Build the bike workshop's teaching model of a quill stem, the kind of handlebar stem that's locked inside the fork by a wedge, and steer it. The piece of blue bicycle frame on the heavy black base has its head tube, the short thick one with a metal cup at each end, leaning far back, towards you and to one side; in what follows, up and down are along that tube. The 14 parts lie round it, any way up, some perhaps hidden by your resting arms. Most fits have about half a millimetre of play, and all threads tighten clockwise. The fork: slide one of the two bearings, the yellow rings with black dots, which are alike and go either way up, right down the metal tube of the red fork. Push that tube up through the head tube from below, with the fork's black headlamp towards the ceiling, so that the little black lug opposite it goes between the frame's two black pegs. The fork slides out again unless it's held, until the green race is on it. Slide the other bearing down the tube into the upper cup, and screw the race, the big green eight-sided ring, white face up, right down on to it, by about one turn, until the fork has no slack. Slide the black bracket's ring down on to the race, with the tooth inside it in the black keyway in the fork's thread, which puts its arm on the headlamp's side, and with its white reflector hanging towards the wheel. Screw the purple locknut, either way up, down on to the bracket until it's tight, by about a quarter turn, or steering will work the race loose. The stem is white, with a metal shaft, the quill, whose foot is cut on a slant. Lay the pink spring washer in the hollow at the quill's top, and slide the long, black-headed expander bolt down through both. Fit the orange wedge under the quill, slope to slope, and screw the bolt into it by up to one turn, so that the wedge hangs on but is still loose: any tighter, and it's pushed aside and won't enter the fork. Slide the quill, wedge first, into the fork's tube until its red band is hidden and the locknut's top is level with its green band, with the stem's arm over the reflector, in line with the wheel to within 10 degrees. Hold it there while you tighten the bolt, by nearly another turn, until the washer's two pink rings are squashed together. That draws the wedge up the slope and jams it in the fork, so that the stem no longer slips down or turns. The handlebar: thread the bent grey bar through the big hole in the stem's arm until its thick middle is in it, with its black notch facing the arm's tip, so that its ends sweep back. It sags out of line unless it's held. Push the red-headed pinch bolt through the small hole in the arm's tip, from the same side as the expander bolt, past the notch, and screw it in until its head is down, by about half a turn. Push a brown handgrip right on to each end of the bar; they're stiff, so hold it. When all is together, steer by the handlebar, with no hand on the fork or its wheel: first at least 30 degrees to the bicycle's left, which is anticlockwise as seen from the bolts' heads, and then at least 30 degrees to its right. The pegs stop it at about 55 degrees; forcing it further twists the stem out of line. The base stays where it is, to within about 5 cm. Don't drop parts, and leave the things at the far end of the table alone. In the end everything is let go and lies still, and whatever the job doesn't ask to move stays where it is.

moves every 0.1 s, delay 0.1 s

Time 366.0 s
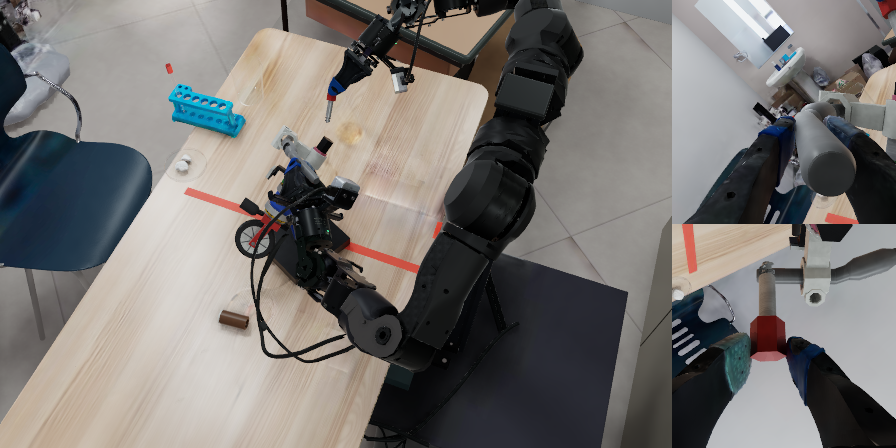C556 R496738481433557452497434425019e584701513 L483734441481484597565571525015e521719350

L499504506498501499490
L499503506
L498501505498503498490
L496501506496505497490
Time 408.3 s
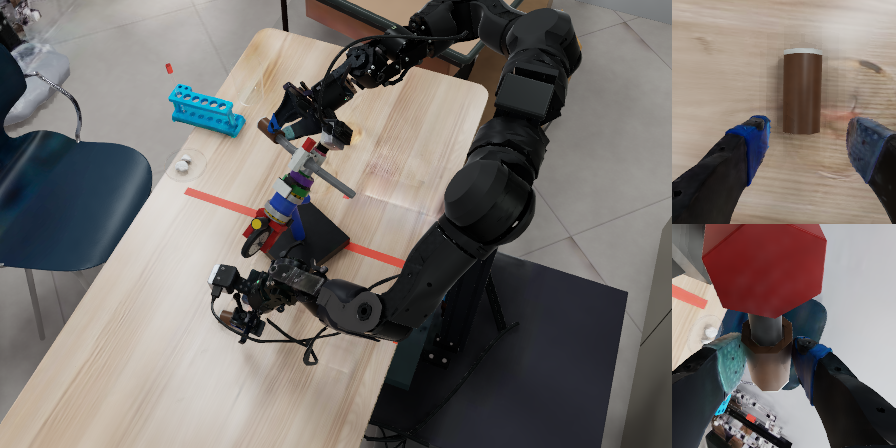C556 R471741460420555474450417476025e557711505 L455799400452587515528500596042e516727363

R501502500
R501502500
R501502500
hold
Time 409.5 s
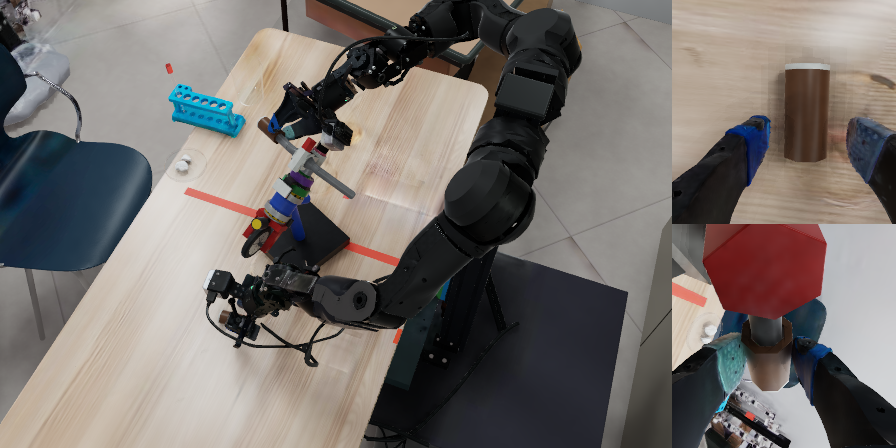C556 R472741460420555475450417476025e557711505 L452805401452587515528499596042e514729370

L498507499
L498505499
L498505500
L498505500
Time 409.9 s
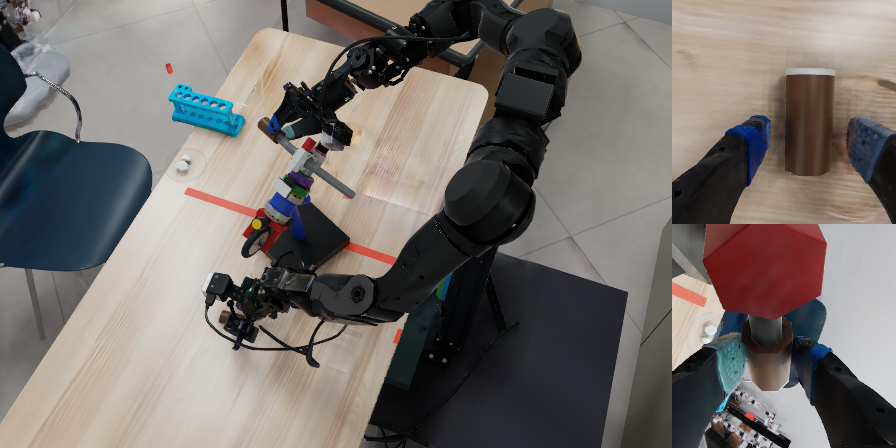C556 R472741460420555475450417476025e557711505 L451807401452587515528499596042e514730372

L500504500
L500502500
L500501500499500500460
L500501500499500501460
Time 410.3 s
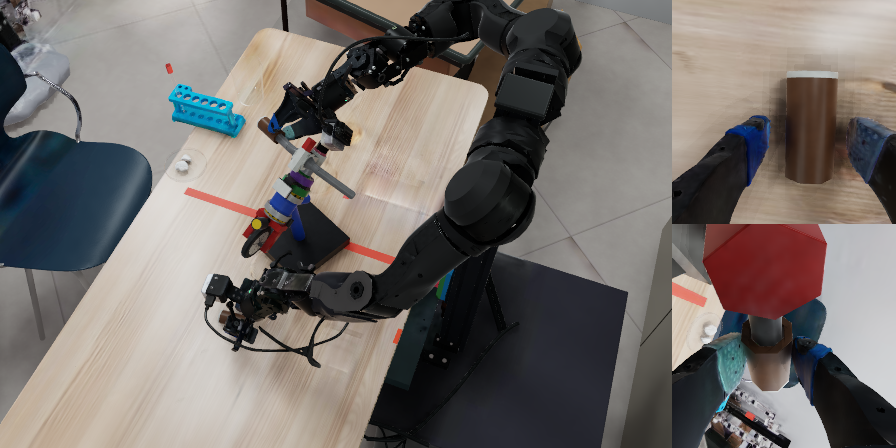C556 R472741460420555475450417476025e557711505 L451808401452587515528499596027e514730374

L500500500499500501473
L501501500499500500476
L500501500500500500476
L500501500500500500476
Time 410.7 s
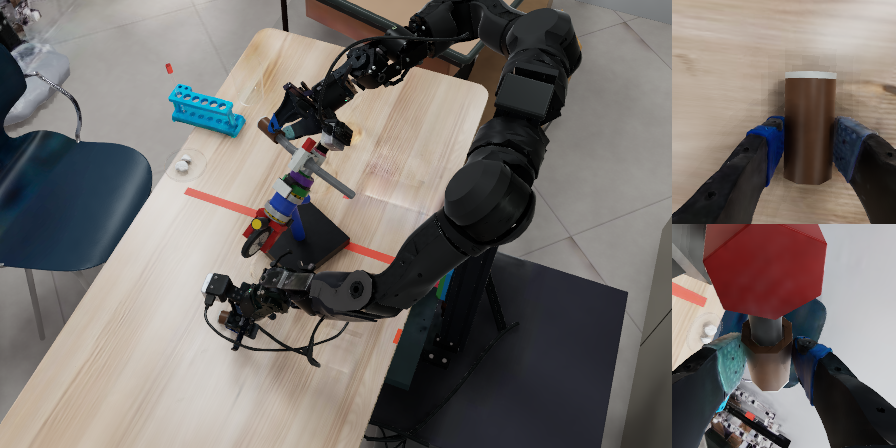C556 R472741460420555475450417476025e557711505 L450808401452586514528500596025e514730374

hold
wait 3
L503484501499501502490
L506467501498503503490
L516468505495509511490
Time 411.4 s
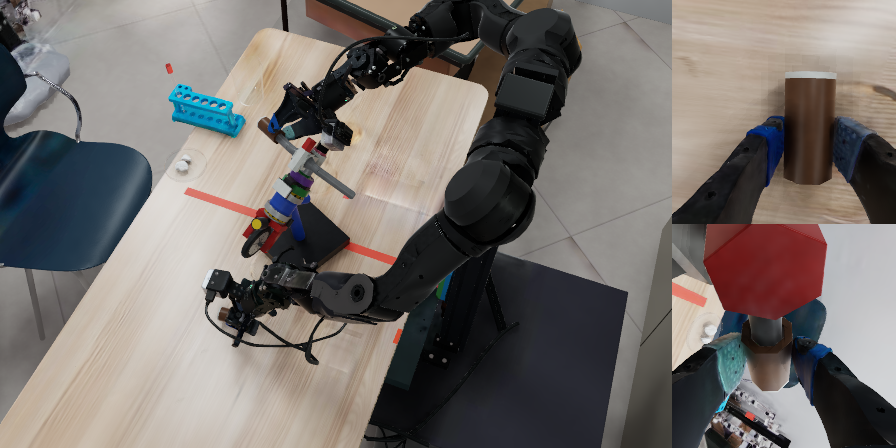C556 R472741460420555475450417476025e557711505 L451804402450586514528501596025e515729371

L527479507491514517490
L540489511490518518490
L538488511490518520490
L534488509491518520490
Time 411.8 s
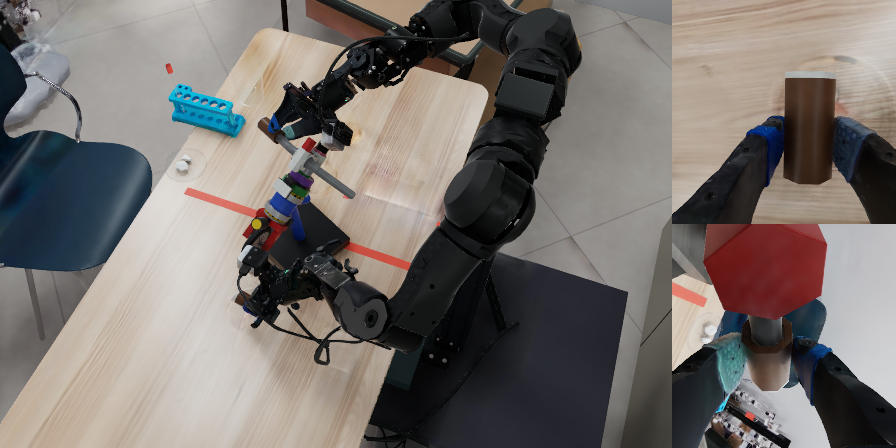C556 R472741460420555475450417476025e557711505 L462794405430570514545527585025e521728359

L532489510492519520490e522505487
L529490508492519520490e523506489
L527491506493518519490
L523490508493520519490
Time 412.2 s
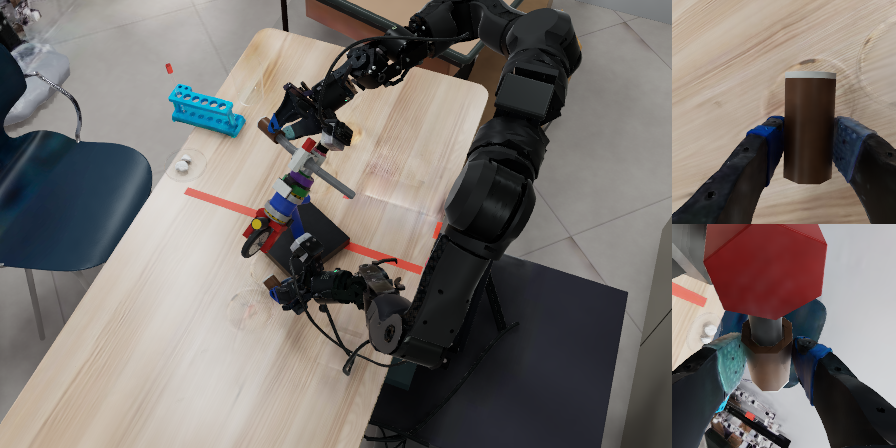C556 R472741460420555475450417476025e557711505 L472789409418551528554549569025e528729355

L521492507493520519490
L518493505493520518490
L515493504493520518490
L513491507494521518490
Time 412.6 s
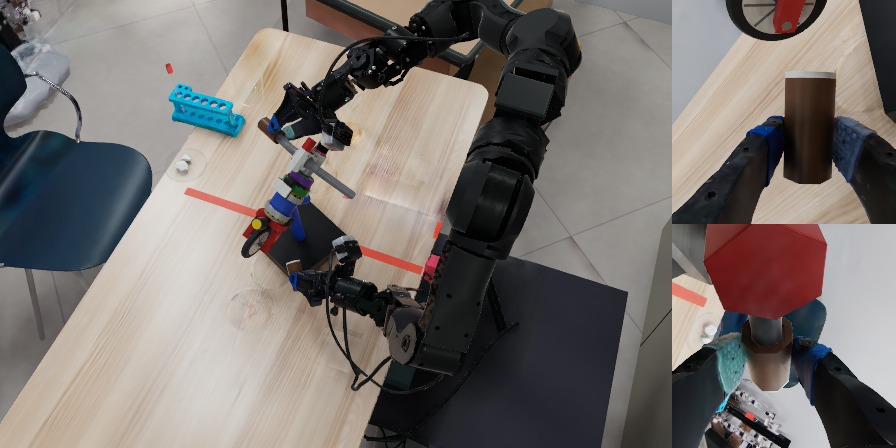C556 R472741460420555475450417476025e557711505 L481785414419530551555570545025e533730352

L511493505493521518490
L509492505493522518490
L508492505493522517490
L506492505493523517490e502499498
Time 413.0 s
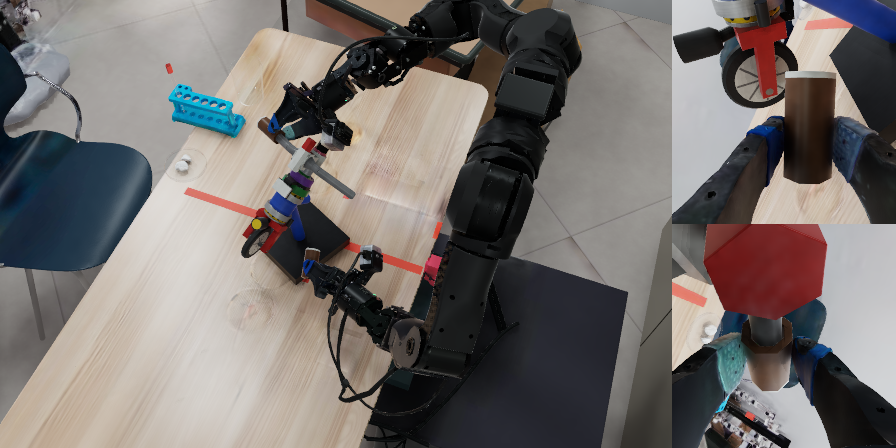C556 R472741460420555475450417476025e557711505 L488781419437515576544588519025e535729351

L505490507494523517490e501500500
L503491505494522515490
L508492509493525514490
L504489507493524516490
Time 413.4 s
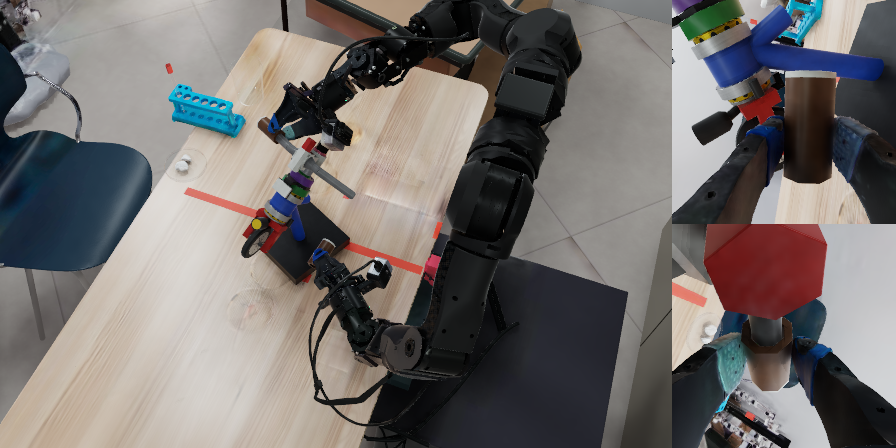C556 R472741460420555475450417476025e557711505 L492778423466511593526597498025e533729351

L505489507492524516490e492497501
L508490507491525514490e494497501
L506487507493523513490
L511485508492525513490
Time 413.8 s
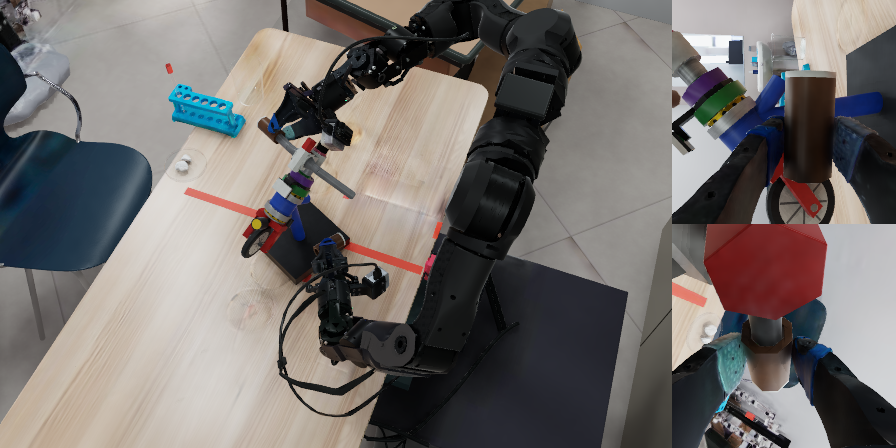C556 R472741460420555475450417476025e557711505 L497775426500519598502598481025e528726352

L511484508491525514490
L516484508491525514490
L520483507490525513490
L526481506489525512490
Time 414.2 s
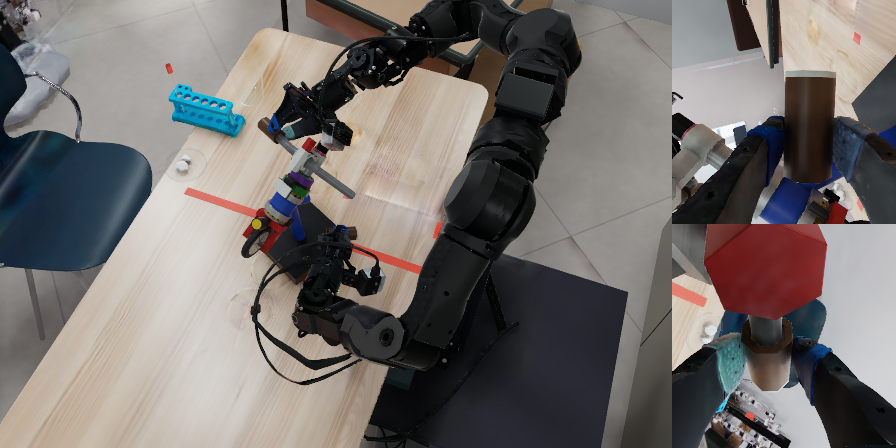C556 R472741460420555475450417476025e557711505 L503771429526533591478593472025e523723352

L529479506489525512490e492491499
L536476505488525513490e493491498
L539473505488523514490
L518474507494515509490
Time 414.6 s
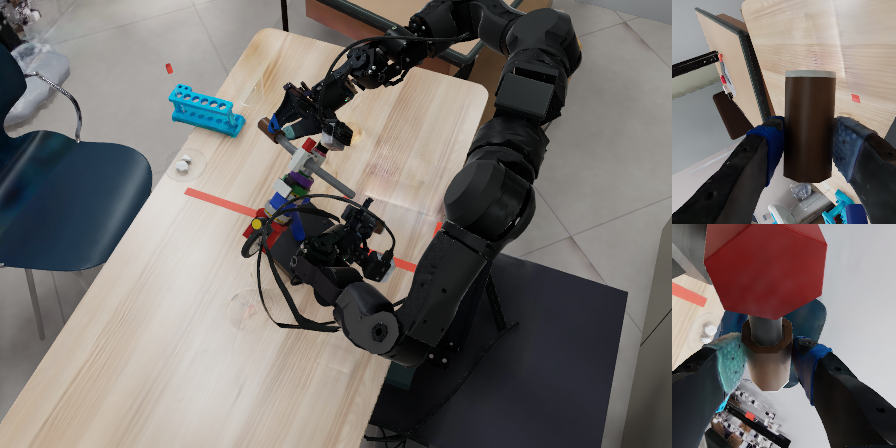C556 R472741460420555475450417476025e557711505 L516764431548556568452581467025e520719351

L496479509499507504490
L489489506
L495494503
hold
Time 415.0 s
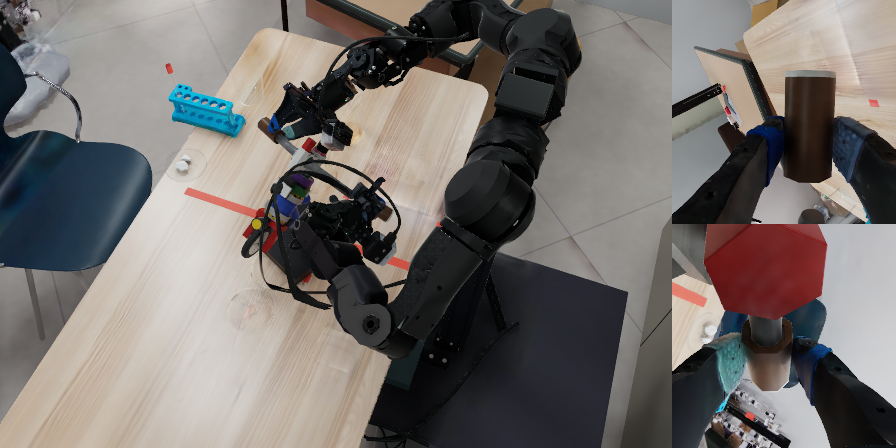C556 R472741460420555475450417476025e557711505 L518757433551561561444577469025e516718353

hold
hold
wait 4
L497499500
L494498499
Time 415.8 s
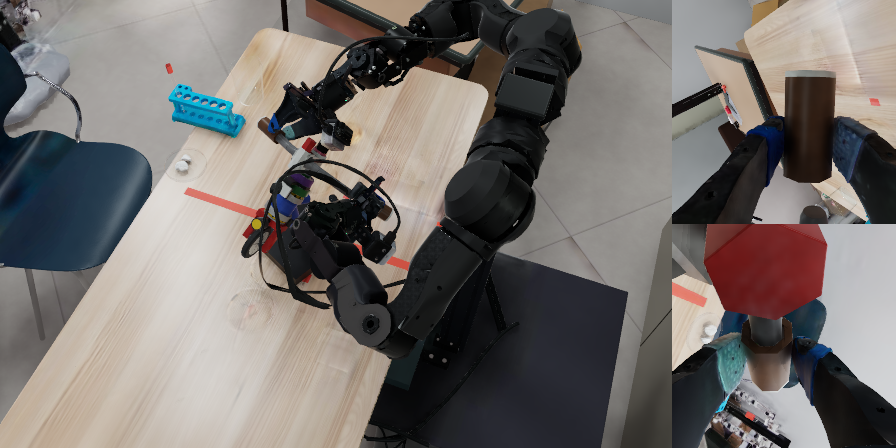C556 R472741460420555475450417476025e557711505 L517757433551561561444577469025e516718353

L495499499
L496499500500501501490
L496499500
L496499500
